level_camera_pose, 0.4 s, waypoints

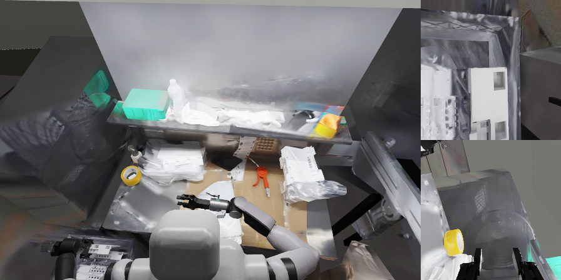R -169 966 426, -99 -2 16, 5 -98 18, 40. L -664 1240 288, -10 97 21, 6 -21 98, 42. Camera 1542, -2 78 63, 100 3 0
R458742356401498516505402518040 L334810322490597521506479598042

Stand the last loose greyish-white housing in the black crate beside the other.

L335834326490598516506484599000
